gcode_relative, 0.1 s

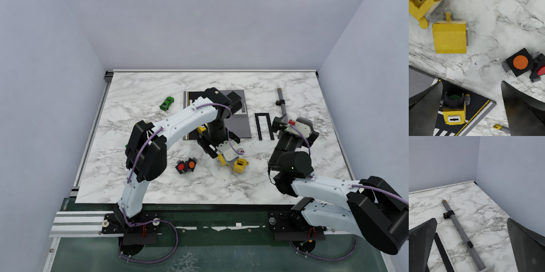R 292 -287 232, 84 -50 20, -53 -84 10, 85. L 254 -4 113, -27 -15 -95, -56 83 3, 71. Camera -108 40 840, 49 -1 -87, -1 -100 0

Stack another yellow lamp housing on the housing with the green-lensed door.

T1 G91 G1 X0.0 Y-0.1 Z0.3 A0.1 B-0.1 C0.0 S85.8
T2 G91 G1 X-5.2 Y1.0 Z-10.1 A1.1 B0.6 C0.4 S71.7
